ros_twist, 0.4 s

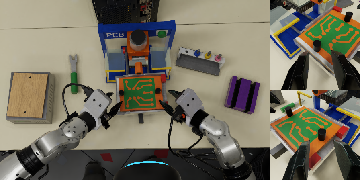R 293 -75 103, 61 70 -38, 75 -66 -1, 34. L 285 69 109, 64 -59 -49, -68 -74 0, 31. Camera 70 13 938, 28 0 -96, 0 -100 0

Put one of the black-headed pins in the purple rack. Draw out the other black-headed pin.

right_twist: {linear: {x: 0.000, y: 0.000, z: 0.000}, angular: {x: 0.00, y: 0.00, z: 0.00}}
right_gripper: {position: 0.034}
left_twist: {linear: {x: 0.000, y: 0.000, z: 0.000}, angular: {x: 0.01, y: 0.00, z: 0.00}}
left_gripper: {position: 0.032}
